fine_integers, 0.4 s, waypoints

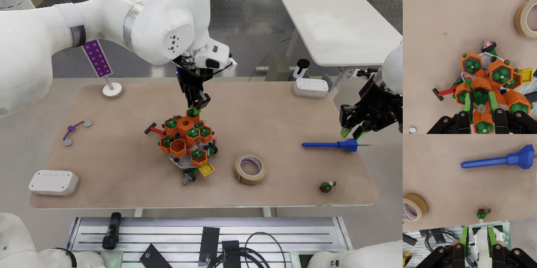R 335 -421 208, -12 7 -99, -17 -98 -5, 32. L 414 31 241, -1 0 -100, -84 -54 1, 28. Camera -10 -1 721, 56 2 -83, 0 -100 -2
33462,-42098,20752,-30672,2580,1888,3186,41359,3123,24093,27513,-14970,-128,2819

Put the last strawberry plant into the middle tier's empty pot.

24980,-41783,10877,-28747,9668,3759,3203,41360,3124,24101,27518,-14959,-123,2825
